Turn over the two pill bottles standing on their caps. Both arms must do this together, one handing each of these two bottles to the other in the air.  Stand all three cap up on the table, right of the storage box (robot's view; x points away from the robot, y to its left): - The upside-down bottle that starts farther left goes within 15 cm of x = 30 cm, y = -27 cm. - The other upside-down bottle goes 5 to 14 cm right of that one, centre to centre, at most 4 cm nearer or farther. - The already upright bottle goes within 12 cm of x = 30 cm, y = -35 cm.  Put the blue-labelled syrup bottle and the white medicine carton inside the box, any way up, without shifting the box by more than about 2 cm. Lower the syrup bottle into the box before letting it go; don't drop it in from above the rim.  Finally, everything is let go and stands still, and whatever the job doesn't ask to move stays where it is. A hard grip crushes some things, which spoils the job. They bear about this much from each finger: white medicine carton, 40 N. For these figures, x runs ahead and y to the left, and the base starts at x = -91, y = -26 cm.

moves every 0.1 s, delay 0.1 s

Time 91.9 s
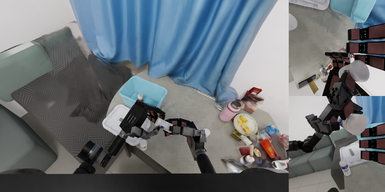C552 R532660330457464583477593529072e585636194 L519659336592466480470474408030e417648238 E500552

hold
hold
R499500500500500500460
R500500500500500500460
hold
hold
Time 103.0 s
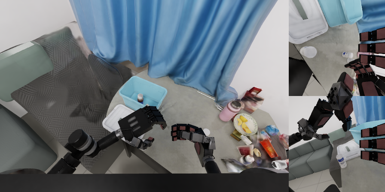C552 R544666325462465585477593528073e592635188 L512675325581536453453492412070e390653253 E500552

L470550503524511528500e469495529
L468541508521509523500e473494525
L473528509515506517500e479494518
L483516506509504511500e487496511
L494506503504502504500e496498504
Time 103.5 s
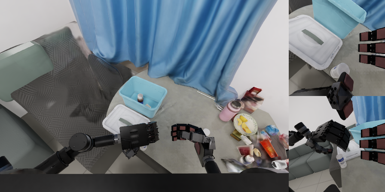C552 R544666325462465585477593528073e592635188 L498694328553576462442500419070e378651264 E500552

L499501501
hold
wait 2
L500505500e501501499
L500517501e506501497
L500528501e511502496
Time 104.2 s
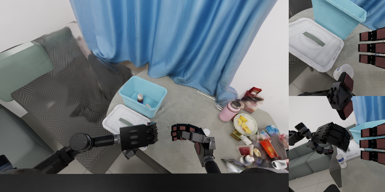C552 R544666325462465585477593528073e592635188 L498698329552577463442501419070e378650264 E500552

L501531499e513502496
L502527498e512502497
L502517499e509501498
L501506499e504500499
hold
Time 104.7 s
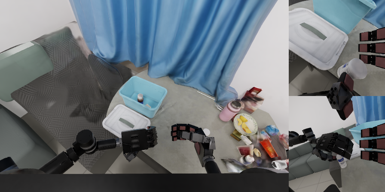C552 R544666325462465585477593528073e592635188 L498709328552577463442500419070e383651263 E500552

hold
hold
hold
L500500500500500500460
L500500500500500500460
hold
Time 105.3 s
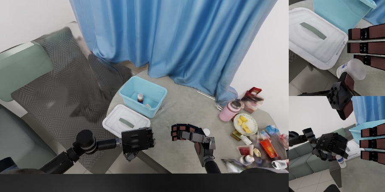C552 R544666325462465585477593528073e592635188 L498709328552577463442500419032e383651263 E500552

hold
hold
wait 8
L500485500497498496500
L500470500495497493500
L499480501493496490500
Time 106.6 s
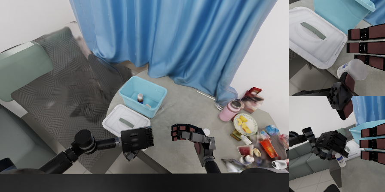C552 R544666325462465585477593528073e592635188 L499702328557572461444500417031e382652261 E500552

L499495501490494487500
L499500500488493486500
L500500500489494486500
L501499500489494486500
L501498500489494486500
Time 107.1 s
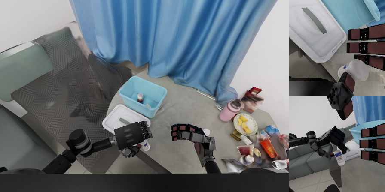C552 R544666325462465585477593528073e592635188 L498701328577547457453496412031e386653256 E500552

L502495501489494486500
L504492502489493486500
L506487502489493486500
L508484503489494486500
L511478505490494486500
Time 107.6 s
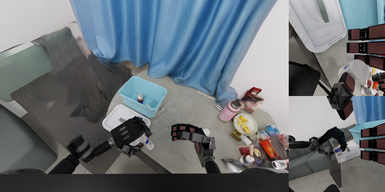C552 R544666325462465585477593528073e591635188 L501695329590515460461489408031e394653251 E500552

L514472505490494486500
L517465506490494487500
L520459508490494487500
L522455509490494486500
L523453509490495487500
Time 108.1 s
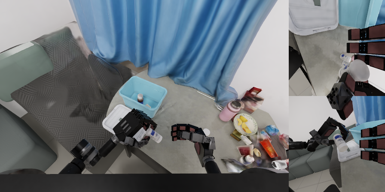C552 R544666325462465585477593528073e591635188 L510676334594485471468480407031e403652246 E500552

L523452509490495487500
L523451509491494487500
L513472505495497493500
L504493501
L500500500
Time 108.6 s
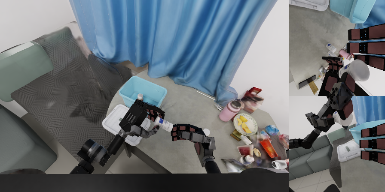C552 R544666325462465585477593528073e590635190 L519659337592467480471474408031e411650242 E500552

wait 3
R487494506500498499500e492503508
R463482517501496498500e476506521
R458477519502496499500e473506523
R478486510e486502512
R496496502
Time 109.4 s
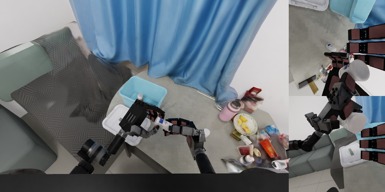C552 R531660331457465583478593528073e584637195 L519658337592467480471474408031e411650242 E500552

hold
hold
hold
R500500500500500500460
R500500500500500500460
hold
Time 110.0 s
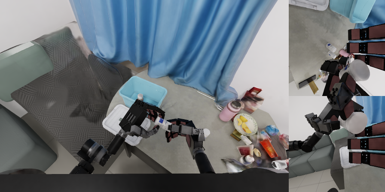C552 R531660331457465583478593528034e583637195 L519658337592467480470474408031e411650242 E500552

hold
hold
hold
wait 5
L500500500500500500540
L500500500500500500540
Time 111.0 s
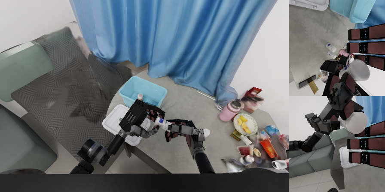C552 R531660331457465583478593528033e583637195 L519658337592467480470474408057e411650242 E500552

L500500500500500500513
hold
hold
hold
hold
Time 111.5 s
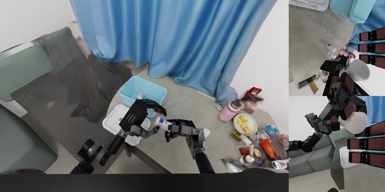C552 R531660331457465583478593528033e583637195 L519658337592467480470474408070e408651242 E500552

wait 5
L482486505
L465471510
L459467513
L460467514
L460467516
L460468516
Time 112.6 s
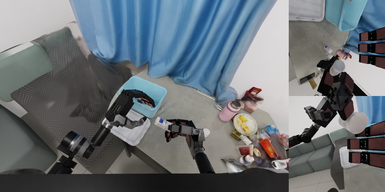C552 R531660331457465583478593528033e583637195 L498641344592466480470473408070e393653244 E500552

L477483509
L494496502
hold
hold
R498503501500499498500e500501502
R492511501501495492500e502505508
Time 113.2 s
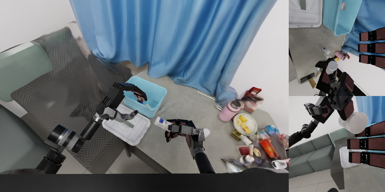C552 R531660331456465583479594528033e584638197 L493637346592467480470474408070e384653248 E500552

R485521502502490485500e505510516
R482531505502487478500e507515524
R483540508503484472500e508517531
R488545511505481466500e510518536
R497549515506480461500e512518541
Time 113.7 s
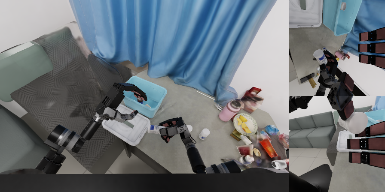C552 R523679333424491565516593532033e587644210 L493637346592467480470474408070e384653248 E500552

R508549522507481458500e512517545
R521545529508482456500e513514547
R533539535508483456500e513511547
R541529541508486457500e512508546
R545518543508489459500e511505544
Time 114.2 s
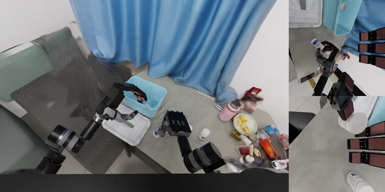C552 R536703349425552541565550556033e594651232 L493637346592467480470474408070e384653248 E500552

R544508542508491463500e511503539
R539501537506493470500e509501532
R531497529504495477500e507500524
R518497517503497487500e504500514
R506498506502499496500e502500505
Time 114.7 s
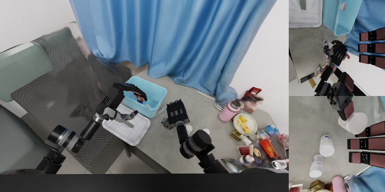C552 R554704365454579540573508568033e598652247 L493637346592467480470474408070e384653248 E500552

R501499501
hold
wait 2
R500506501e499500502
R500517501500500501500e499500503
R499518500e499500503
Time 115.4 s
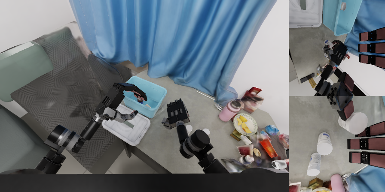C552 R554707366453579540573508568033e598652249 L493637346592467480470474408070e384653248 E500552

R500509499e499500502
hold
hold
hold
hold
R500500500500500501540
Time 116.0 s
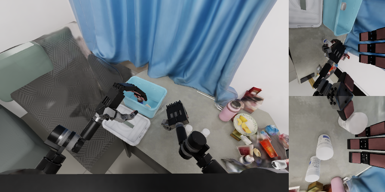C552 R554710366454579540573508568033e598652249 L493637346592467480470474408070e384653248 E500552

R500500500500500501540
R500500500500500500513
hold
hold
hold
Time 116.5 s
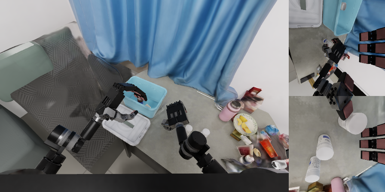C552 R554710366453579540573509568073e598652248 L493637346592467480470474408070e384653248 E500552

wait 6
R500478498
R499455495
R499454482
R500459471
R502463465
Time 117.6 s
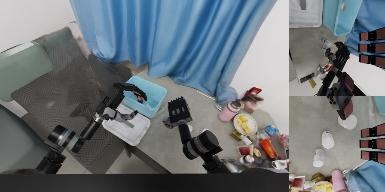C552 R554691359454579540573508568073e599653241 L493637346592467480470474408070e384653248 E500552

R503465462
R503466461
R502465461
R501481478
R500496494
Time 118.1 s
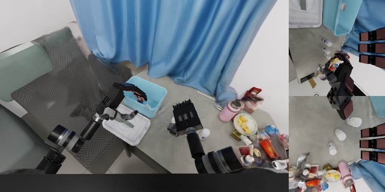C552 R556674341453579540573509568073e601653229 L493637346592467480470474408070e384653248 E500552

hold
hold
hold
hold
hold
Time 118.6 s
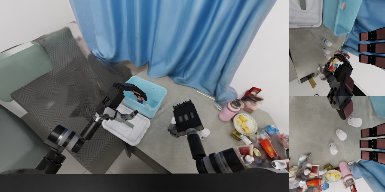C552 R556674341453579540573509568073e601653228 L493637346592467480470474408070e384653248 E500552

hold
hold
hold
hold
hold
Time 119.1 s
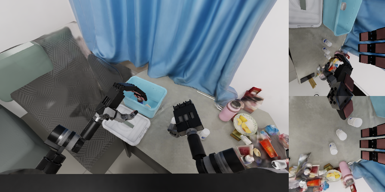C552 R556674341453579540573509568073e601653228 L493637346592467480470474408070e384653248 E500552

hold
hold
hold
hold
hold
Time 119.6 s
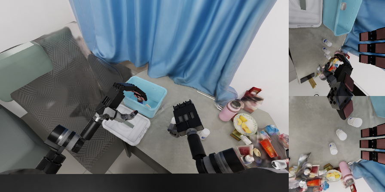C552 R556674341453579540573509568073e601653228 L493637346592467480470474408070e384653248 E500552

done
